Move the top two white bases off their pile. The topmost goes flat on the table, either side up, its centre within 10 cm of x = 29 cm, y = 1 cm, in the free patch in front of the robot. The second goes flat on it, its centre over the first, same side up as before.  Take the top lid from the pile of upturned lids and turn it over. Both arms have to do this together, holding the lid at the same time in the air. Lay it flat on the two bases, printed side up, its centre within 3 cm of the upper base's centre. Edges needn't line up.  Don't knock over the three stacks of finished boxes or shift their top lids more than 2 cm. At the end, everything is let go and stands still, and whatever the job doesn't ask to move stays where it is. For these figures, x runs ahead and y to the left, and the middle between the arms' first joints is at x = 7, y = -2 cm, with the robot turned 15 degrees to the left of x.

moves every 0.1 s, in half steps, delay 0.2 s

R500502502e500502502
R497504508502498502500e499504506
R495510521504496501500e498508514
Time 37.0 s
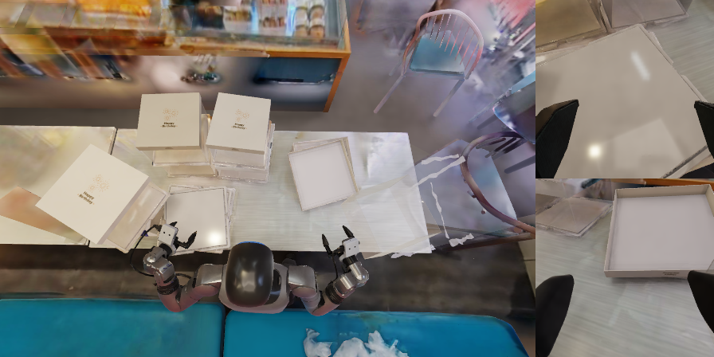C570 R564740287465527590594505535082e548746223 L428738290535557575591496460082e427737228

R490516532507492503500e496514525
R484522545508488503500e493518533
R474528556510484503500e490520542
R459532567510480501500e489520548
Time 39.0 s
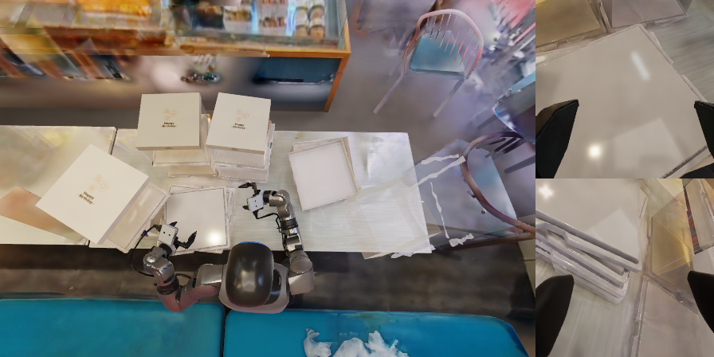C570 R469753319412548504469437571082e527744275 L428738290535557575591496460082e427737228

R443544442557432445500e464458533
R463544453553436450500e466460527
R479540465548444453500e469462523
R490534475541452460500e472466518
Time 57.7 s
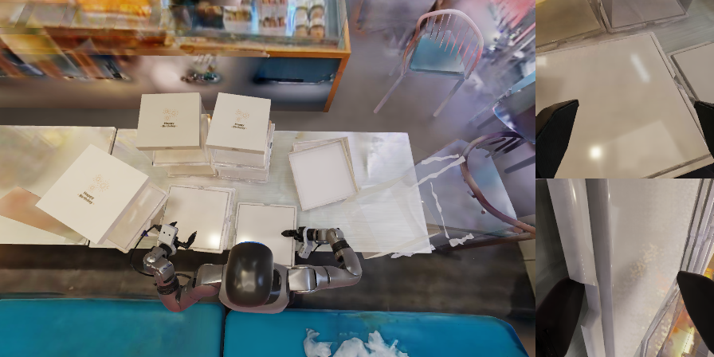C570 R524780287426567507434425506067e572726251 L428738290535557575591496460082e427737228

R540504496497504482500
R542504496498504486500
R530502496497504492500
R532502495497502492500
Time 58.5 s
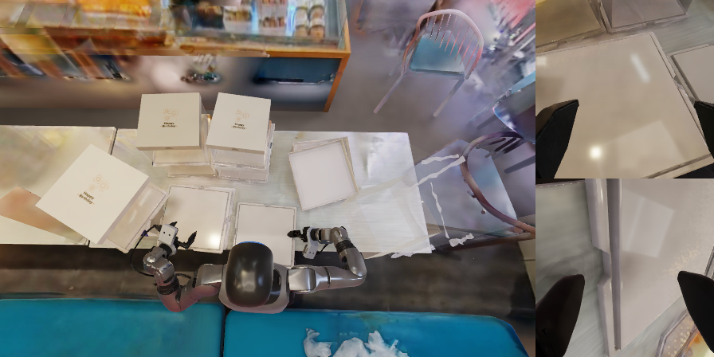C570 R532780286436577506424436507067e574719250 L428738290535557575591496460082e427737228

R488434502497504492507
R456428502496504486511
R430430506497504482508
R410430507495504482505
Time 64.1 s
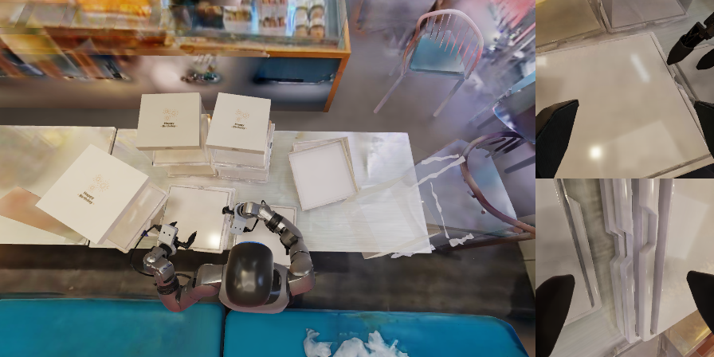C570 R462773307453588503413453513081e524739281 L428738290535557575591496460082e427737228

R474496486507492493500e474492500
R483494492506494497500e484494500
R489492495506494499500
R490492497506494499500
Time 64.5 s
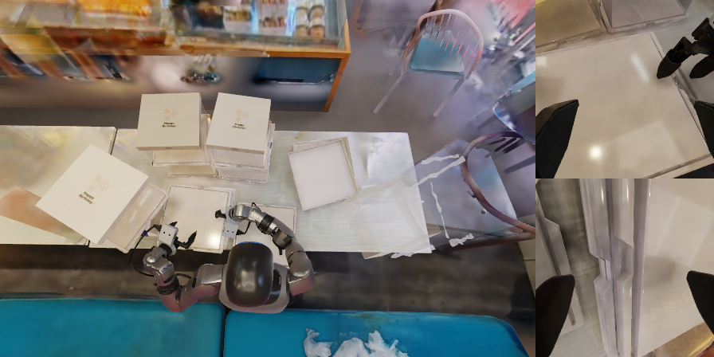C570 R458774304457590502410457511081e519737281 L428738290535557575591496460082e427737228

R489490495506494499500
R489490495504496499500
R489490495504496501500
R487488496506494501500
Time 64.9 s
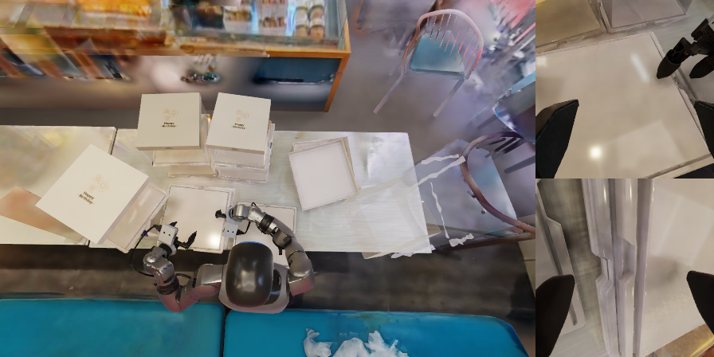C570 R459774304458591502410458511081e519737281 L428738290535557575591496460082e427737228

R487490496506494501500
R489490495506494501500
R487490496506494501500
R487488496504494501500
R489490495504494501500
R489490495504496501500
R487490496504496501500
R487490496504496501500
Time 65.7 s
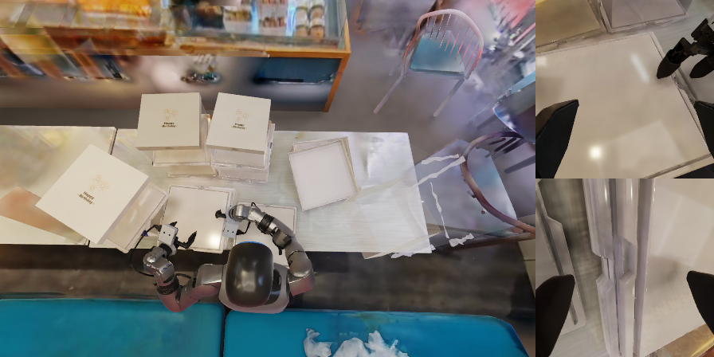C570 R459774304458591502410458511081e519737281 L428738290535557575591496460082e427737228

R489490495504494501500
R489490495506494501500
R487488496506494501500
R489488495506496501500
R489490495504494501500
R489490495504494501500
R489492495504496501500
R487490496504496501500
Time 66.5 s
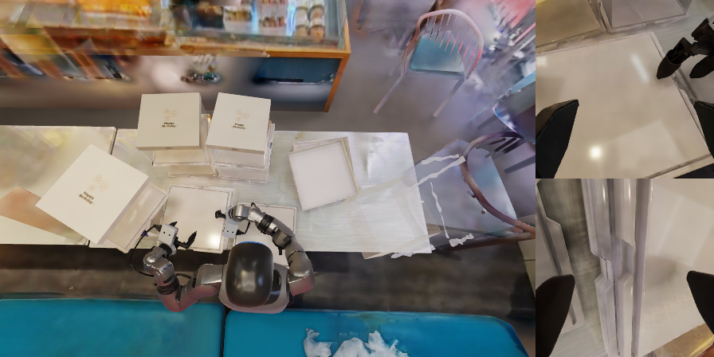C570 R459774304459591502410459511081e518737281 L428738290535557575591496460082e427737228

R487488496504496501500
R489490495504494501500
R489490495504494501500
R489494495504494501500
R487496496504496501500
R487500496506496501500
R489502495506494501500
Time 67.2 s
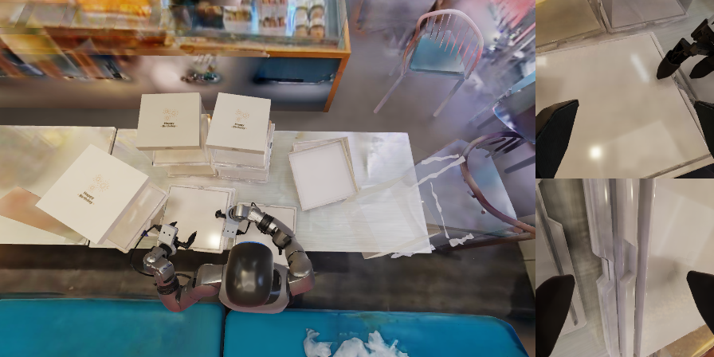C570 R459774304458591502410458511081e518737281 L428738290535557575591496460082e427737228

R489500494506494501500
R489500494504494501500
R491502495504494501500
R491502495504494499500
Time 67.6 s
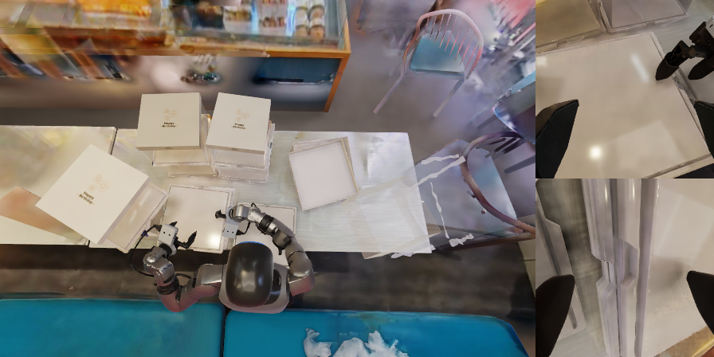C570 R458775304458591503410458511081e518738280 L428738290535557575591496460082e427737228

R491504495504494499500
R491506495504496499500
R489500495506494501500
R500500500500500500500
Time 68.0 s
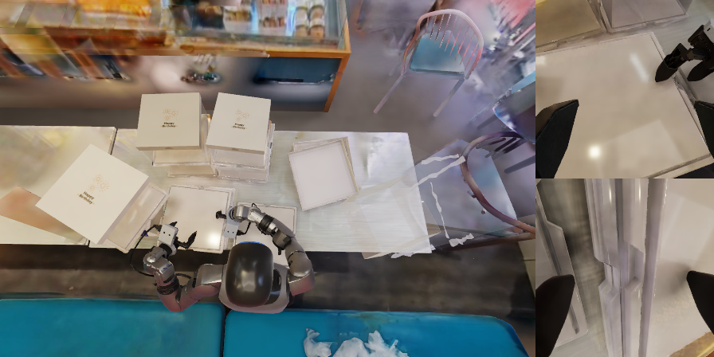C570 R458777304457590502410457511081e519738280 L428738290535557575591496460082e427737228

R500500500
hold
hold
R502502498
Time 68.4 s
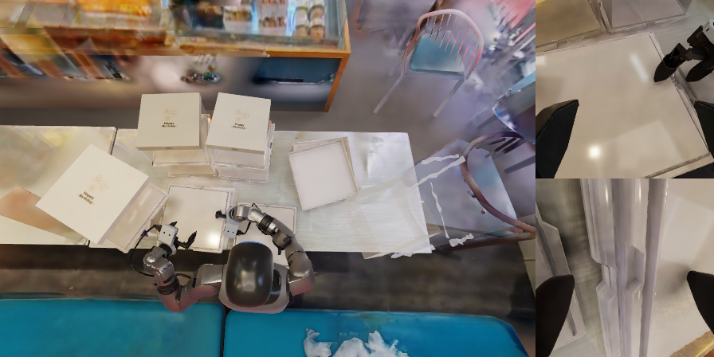C570 R458777305456590502411456512081e519738280 L428738290535557575591496460082e427737228

R506506499
R514504498504496497500
R524504497506496497500
R531504493505496495500
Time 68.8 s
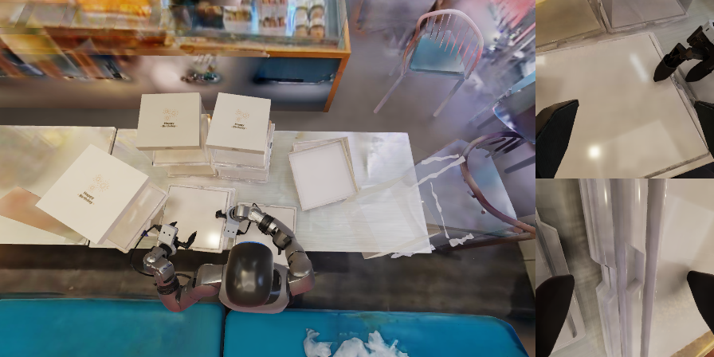C570 R458777305455589502412455512081e520738280 L428738290535557575591496460082e427737228

R533502493503496495500
R535502493503496495500
R535502493503496495500
R535502493503494495500
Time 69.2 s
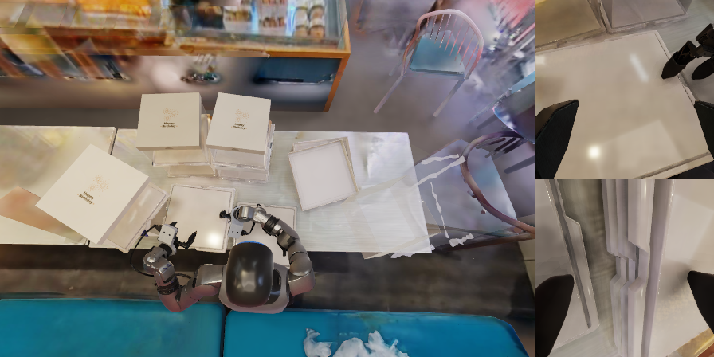C570 R464777305455589503412455511082e524740279 L428738290535557575591496460082e427737228

R535502493503494493500
R535502493501494496500
R535502493501496496500
R535502493501496496500
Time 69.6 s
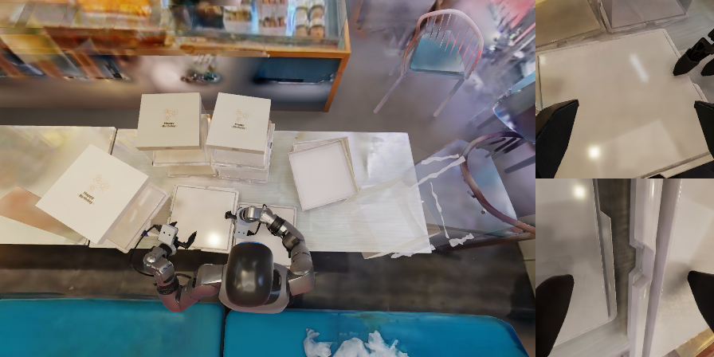C570 R469777304455589504411455509082e529742278 L428738290535557575591496460082e427737228

R533502493503496495500
R511496490503496506500e526498498
R488488490504496516500e520500497
R469482484503496524500
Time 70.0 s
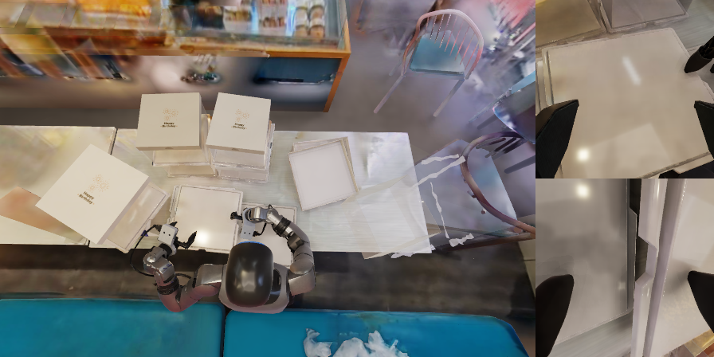C570 R475777304456590505411456508082e533743277 L428738290535557575591496460082e427737228

R470482486503496520500
R471482494504496528500
R472480500507498537500
R470480502509498545494
